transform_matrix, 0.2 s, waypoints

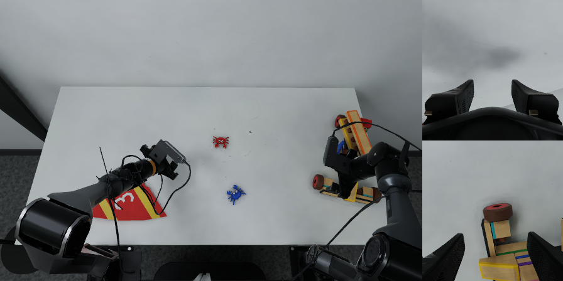R 235 -364 114, 9 11 -99, 93 -37 4, 69. L 325 145 54, 56 -34 -75, 64 75 14, 52. Camera -4 14 884, 42 -1 -91, 1 -100 1
right matrix: 0.359 0.929 0.091 0.235 0.923 -0.368 0.112 -0.364 0.137 0.044 -0.990 0.114; gripper: 0.069
left matrix: -0.521 0.643 0.561 0.325 0.563 0.753 -0.341 0.145 -0.641 0.138 -0.755 0.054; gripper: 0.052

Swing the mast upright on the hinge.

right matrix: 0.278 0.960 0.033 0.232 0.959 -0.280 0.050 -0.377 0.057 0.017 -0.998 0.097; gripper: 0.068
left matrix: -0.520 0.644 0.561 0.325 0.563 0.753 -0.341 0.145 -0.642 0.138 -0.754 0.054
